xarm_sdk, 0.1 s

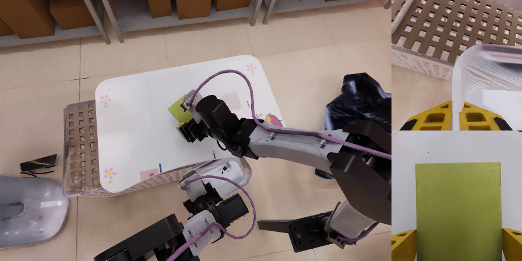R 390 -4 57, 63 41 -66, 54 -84 0, 73. L 202 22 -62, 69 10 -72, 31 -94 17, 2. Camera 100 45 714, 35 -7 -93, -21 -98 0
right.set_servo_cartesian([390.1, -3.9, 56.7, -179.9, -48.6, 32.8])
right.set_gripper_position(658)
left.set_servo_cartesian([201.7, 22.0, -62.3, 166.7, -42.7, 27.2])
left.set_gripper_position(21)

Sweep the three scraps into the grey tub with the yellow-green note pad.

right.set_servo_cartesian([426.0, 0.4, 50.1, -179.9, -46.9, 29.9])
right.set_gripper_position(290)
left.set_servo_cartesian([202.6, 21.2, -61.8, 166.5, -42.9, 27.3])
left.set_gripper_position(0)
